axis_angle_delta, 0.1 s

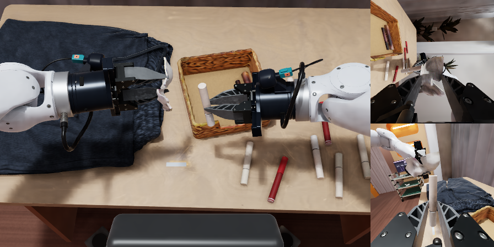R 403 -36 205, 8 97 -22, 97 -12 -20, 14. L 399 50 272, 14 -99 -8, 1 -8 100, 39. Camera 8 3 851, 48 1 -88, 0 -100 -1

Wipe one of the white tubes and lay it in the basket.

right position: 0.0 0.7 0.3; rotation: 0.59 -0.52 0.61 7.2; gripper: 0.0
left position: -0.1 -0.7 -0.1; rotation: 0.43 0.26 -0.86 0.3; gripper: 0.0
